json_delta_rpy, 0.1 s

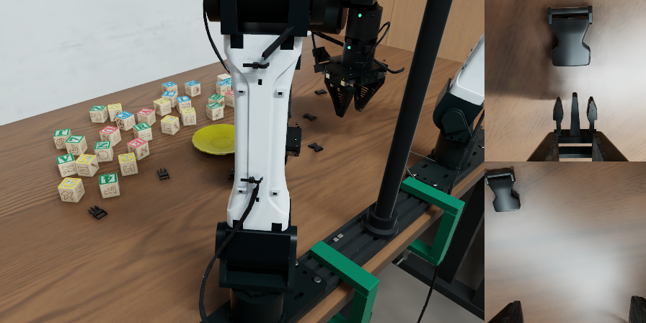R 185 -172 99, -2 0 -100, -19 -98 0, 50. L 177 60 41, -2 2 -100, -76 -64 0, 18. Camera -212 458 456, 62 -54 -56, -65 -76 0

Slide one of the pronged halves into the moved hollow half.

{"left": {"position": {"x": -1.4, "y": 1.4, "z": -2.7}, "rotation": {"roll": 0.2, "pitch": 0.2, "yaw": 0.0}, "grip": 0.00}}
